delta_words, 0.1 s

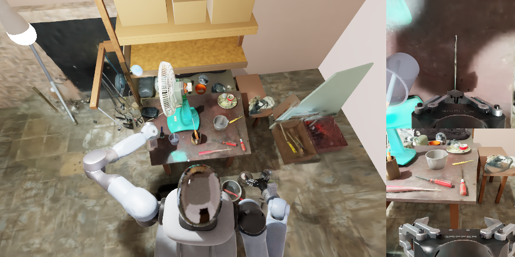R 361 1238 388, -18 58 79, 98 3 20, 103. L -243 1343 691, 8 92 38, -99 10 -4, 3. Camera 1353, -1 87 49, 100 1 0

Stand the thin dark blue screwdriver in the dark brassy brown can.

L down 2 tipaway 0 close 3
